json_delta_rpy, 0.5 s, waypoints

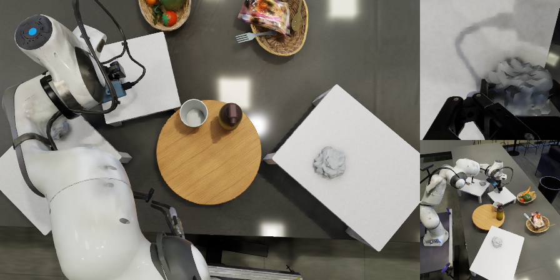R 629 345 82, 1 0 -100, -40 92 -1, 75. Camera 425 20 899, 8 2 -100, 8 -100 -1

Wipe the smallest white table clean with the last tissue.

{"arm": {"position": {"x": 31.9, "y": -76.5, "z": 0.6}, "rotation": {"roll": 0.4, "pitch": 1.0, "yaw": -1.1}, "grip": 0.40}}
